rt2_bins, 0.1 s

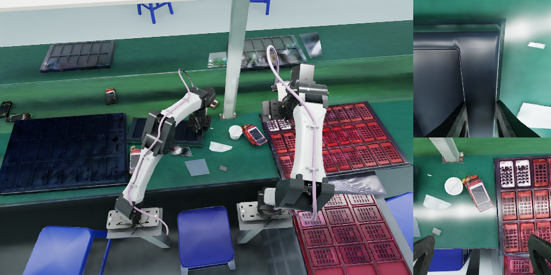R 271 -298 316, 46 2 -89, 3 -100 -1, 90. L 393 -18 46, -2 1 -100, -13 -99 -1, 26. Camera -197 -23 938, 53 -2 -85, -6 -100 -1

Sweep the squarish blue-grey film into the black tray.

0 128 128 128 128 128 128 0 128 128 128 128 128 128 255
